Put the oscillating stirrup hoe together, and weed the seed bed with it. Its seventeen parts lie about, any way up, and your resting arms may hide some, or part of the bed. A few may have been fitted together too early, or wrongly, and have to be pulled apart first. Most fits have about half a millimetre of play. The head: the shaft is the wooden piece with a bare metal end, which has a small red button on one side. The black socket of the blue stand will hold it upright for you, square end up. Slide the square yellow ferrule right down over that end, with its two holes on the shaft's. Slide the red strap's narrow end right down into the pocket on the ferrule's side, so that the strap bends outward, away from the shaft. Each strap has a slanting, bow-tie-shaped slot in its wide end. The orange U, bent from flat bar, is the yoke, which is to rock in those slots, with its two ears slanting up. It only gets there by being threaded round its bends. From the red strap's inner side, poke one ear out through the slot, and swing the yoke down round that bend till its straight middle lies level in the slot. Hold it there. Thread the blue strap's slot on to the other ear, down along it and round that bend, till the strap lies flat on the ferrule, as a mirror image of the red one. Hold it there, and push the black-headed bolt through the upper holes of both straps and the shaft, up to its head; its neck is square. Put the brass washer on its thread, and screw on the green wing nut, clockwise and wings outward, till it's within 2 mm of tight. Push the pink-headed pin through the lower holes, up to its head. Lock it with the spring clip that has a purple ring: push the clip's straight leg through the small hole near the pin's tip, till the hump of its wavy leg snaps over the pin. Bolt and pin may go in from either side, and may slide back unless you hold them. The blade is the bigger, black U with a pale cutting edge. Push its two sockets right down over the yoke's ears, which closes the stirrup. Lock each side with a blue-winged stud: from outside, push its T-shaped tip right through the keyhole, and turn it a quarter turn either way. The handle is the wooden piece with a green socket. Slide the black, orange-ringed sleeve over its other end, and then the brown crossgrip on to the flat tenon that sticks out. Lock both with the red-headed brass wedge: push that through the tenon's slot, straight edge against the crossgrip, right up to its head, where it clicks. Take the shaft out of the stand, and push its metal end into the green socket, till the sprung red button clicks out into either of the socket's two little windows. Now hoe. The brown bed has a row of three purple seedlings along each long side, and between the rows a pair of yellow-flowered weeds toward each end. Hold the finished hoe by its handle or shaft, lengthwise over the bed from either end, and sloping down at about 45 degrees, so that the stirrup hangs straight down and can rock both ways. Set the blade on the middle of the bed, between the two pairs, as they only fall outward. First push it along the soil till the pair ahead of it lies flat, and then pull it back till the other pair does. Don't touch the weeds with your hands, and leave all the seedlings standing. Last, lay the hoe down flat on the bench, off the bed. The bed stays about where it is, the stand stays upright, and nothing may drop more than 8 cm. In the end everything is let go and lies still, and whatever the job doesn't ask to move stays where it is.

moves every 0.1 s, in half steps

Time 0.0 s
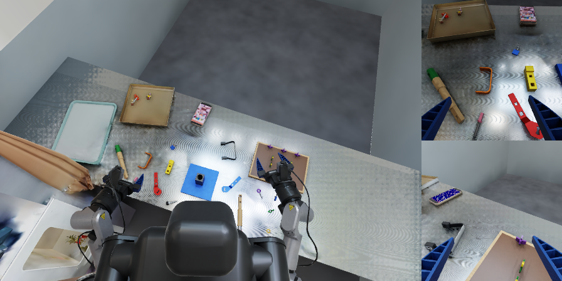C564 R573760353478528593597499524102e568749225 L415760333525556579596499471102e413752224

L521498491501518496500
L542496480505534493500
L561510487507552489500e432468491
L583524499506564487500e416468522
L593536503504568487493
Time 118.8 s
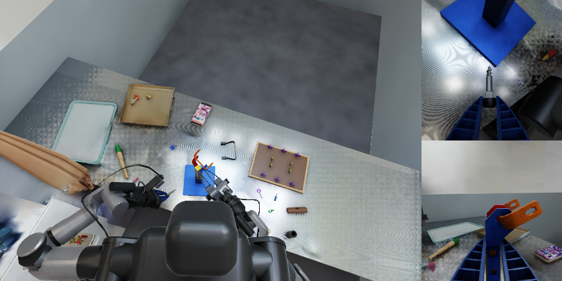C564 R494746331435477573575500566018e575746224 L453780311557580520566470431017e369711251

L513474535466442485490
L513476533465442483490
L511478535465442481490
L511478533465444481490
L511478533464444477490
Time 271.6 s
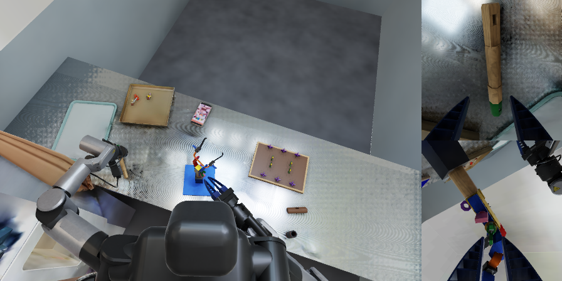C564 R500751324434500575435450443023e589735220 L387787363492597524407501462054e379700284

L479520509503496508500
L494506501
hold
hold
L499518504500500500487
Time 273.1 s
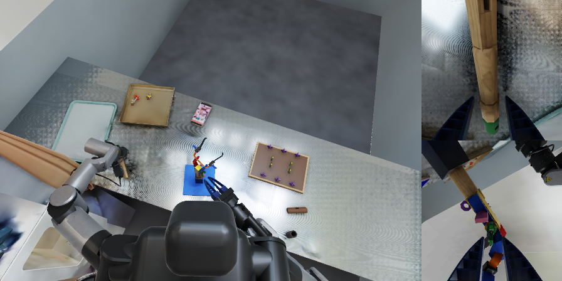C564 R500751324434500575435450443023e589735220 L384798366490596525408500461041e384707288

L500510500
L500508500
L500506500
hold
hold
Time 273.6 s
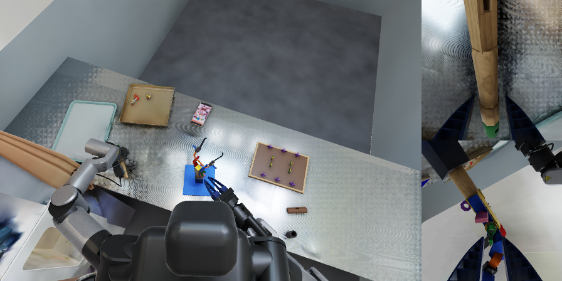C564 R500751324434500575435450443023e589735220 L384799367490596525408500461041e384707288

hold
L500502500500500500460
L500502500500500500460
L500500500500500500475
L500500500500500500478
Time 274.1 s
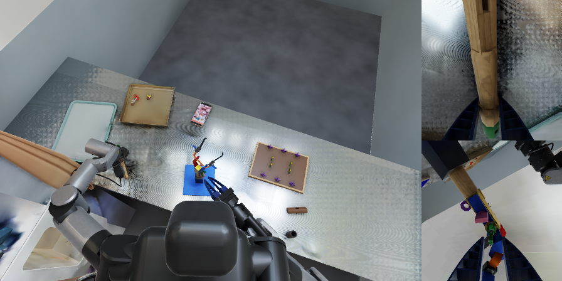C564 R500751324434500575435450443023e589735220 L384799367490596525408500461024e384707288

L500500500500500500478
L500500500500500500478
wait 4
L500488500
L500476500
L500452502
L503432506
L501454506
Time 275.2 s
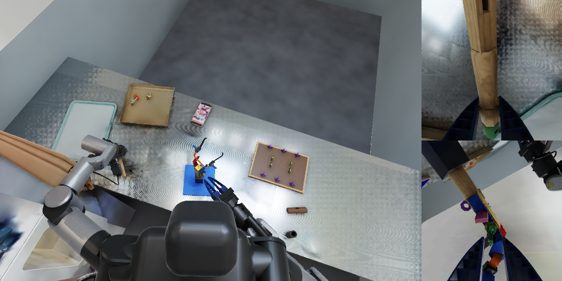C564 R500751324434500575435450443023e589735220 L384790366489596524408500461024e382703287

L501484504
hold
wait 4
R528504496510506486500
R557510492520510471500
R582518493528514456500
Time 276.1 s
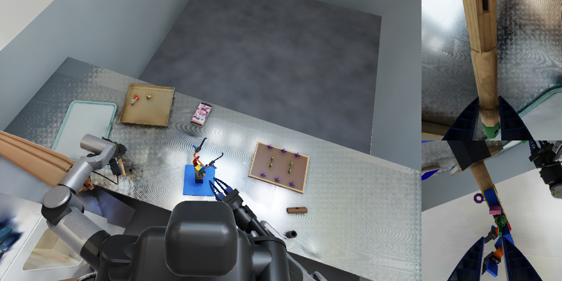C564 R508752323438501578426466442023e590732216 L384789366490596525408500461024e382702287

R594520497537516444500
R596524497536516440500
R594524493534516439500
R589522490534512437500
R585522486532510437500
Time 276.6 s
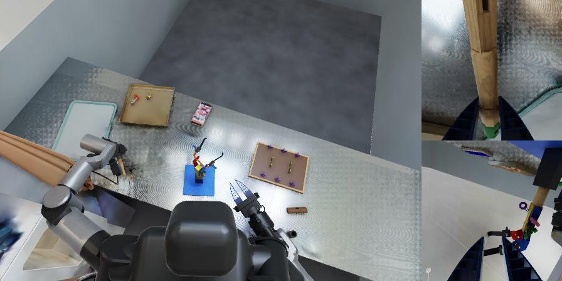C564 R531757321449505586419531451023e591724206 L384789366490596525408500461024e382702287

R582520482529508435506
R580520479529506435506
R577518475527502434509
R575520471525502434506
R572518468525498432508e481480466
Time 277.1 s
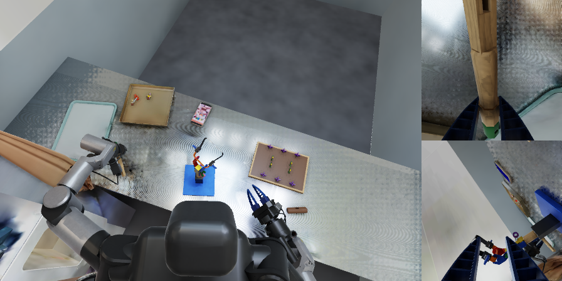C564 R550761315455510589455584468034e589717198 L384789366490596525408500461024e382702287

R570520466523496432506
R570518464521496432509
R565520459519494433506
R562520453519488431508
R562520451517486431506
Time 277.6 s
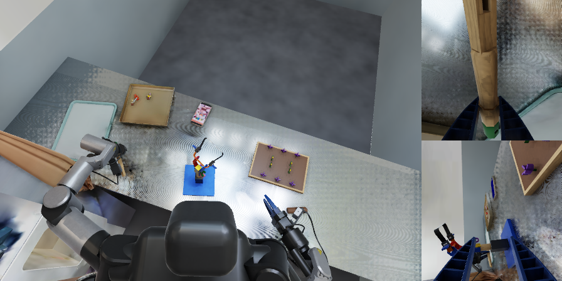C564 R566766304457520588518597486046e585711192 L384789366490596525408500461024e382702287

R564522449515484433509
R561522447513482434506
R561522443511478432508
R558520439509476434506
R560520435507474434505
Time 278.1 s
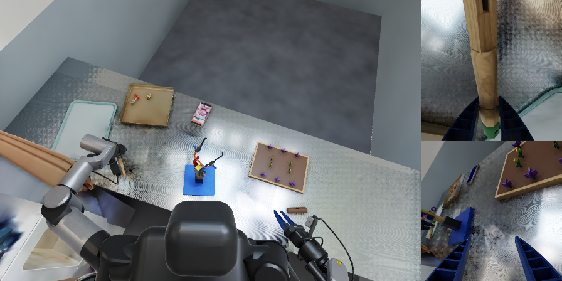C564 R581772289457538582573568507058e584704188 L384789366490596525408500461024e382702287

R559520431505470435500
R561518429503466437500e490482487
R561516427502464439500e490484489
R562514427500462441500
R560514423498460442500
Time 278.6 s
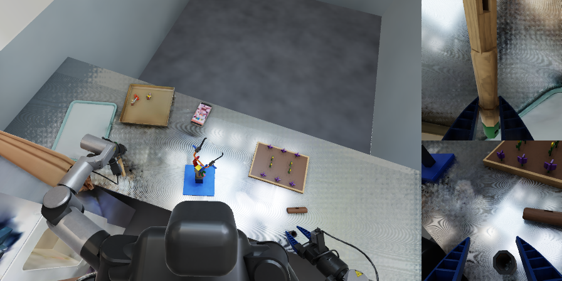C564 R596777270459561568590518539060e583699185 L384789366490596525408500461024e382702287

R546516441496466454500
R531518459495476466500
R514510482498486484500
R503502495
hold
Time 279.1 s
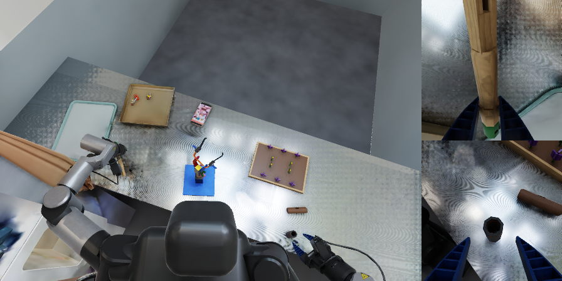C564 R602780262462570560585502552060e583696185 L384789366490596525408500461024e382702287

hold
hold
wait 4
R495508509500512498487
R490518516499524496487
R482520513500526498492
